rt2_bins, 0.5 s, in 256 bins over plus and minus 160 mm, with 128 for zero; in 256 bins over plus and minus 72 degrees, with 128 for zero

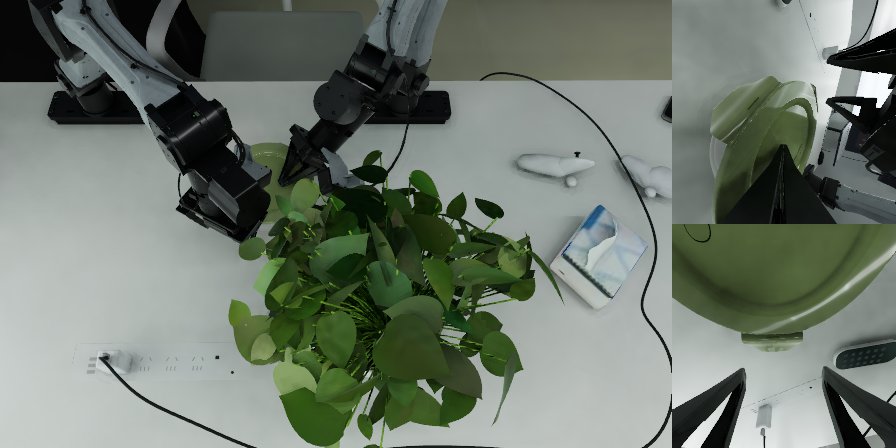R 326 -4 97, 8 0 -100, 50 87 4, 79. L 218 85 83, 43 -69 -58, 27 -52 81, 0. Camera 692 165 834, -46 1 -89, 1 100 1

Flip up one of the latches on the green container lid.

0 91 93 139 167 152 72 47 129 127 131 127 127 128 255
